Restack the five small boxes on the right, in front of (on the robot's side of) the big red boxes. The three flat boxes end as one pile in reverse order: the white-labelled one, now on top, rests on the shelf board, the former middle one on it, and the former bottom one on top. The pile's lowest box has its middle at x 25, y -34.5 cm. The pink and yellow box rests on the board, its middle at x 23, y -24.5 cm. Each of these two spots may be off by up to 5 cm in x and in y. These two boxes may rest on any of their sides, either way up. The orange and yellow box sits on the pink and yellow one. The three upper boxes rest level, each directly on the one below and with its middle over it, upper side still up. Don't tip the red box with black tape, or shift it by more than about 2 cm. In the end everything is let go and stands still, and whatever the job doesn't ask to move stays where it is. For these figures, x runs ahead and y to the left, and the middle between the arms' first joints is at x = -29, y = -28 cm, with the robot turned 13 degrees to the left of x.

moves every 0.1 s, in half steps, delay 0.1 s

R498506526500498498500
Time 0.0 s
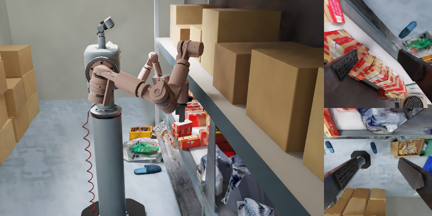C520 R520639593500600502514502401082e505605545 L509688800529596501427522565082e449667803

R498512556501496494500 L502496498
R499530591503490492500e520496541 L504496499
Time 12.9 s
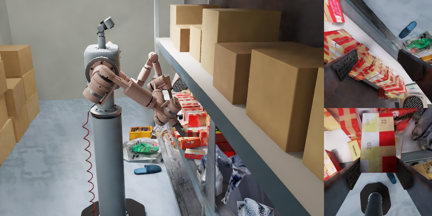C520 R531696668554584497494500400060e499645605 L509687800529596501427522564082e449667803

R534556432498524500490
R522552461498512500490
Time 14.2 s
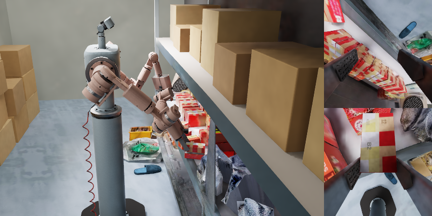C520 R538712656553584488478500402060e497651597 L509687800529596501427522564082e450667803

R500506500
R500504500500500500519
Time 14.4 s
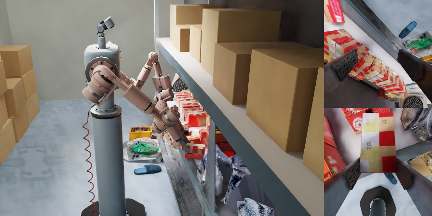C520 R538712656553584488478500402060e497651597 L509687800529596501427522564082e450667803

R500502500500500500519
R500502500500500500510
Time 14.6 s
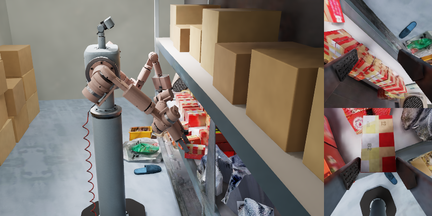C520 R538713656553584488478500402073e497651597 L509687800529596501427522564082e450667803

hold
hold
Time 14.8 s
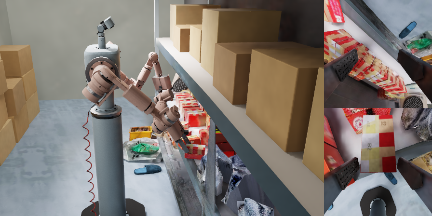C520 R538713656553584488478500402079e497651597 L509687800529596501427522564082e450667803

hold
R493474505
R484448512500498500500
R475442551501482496500
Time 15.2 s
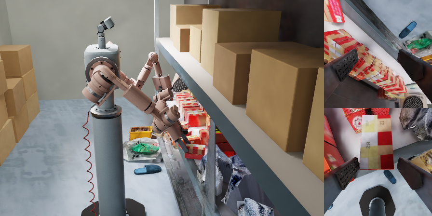C520 R536710656553584487478499402079e497650598 L509687800529596501427522564082e450667803

R470446585501468494500
R471474605501462494500
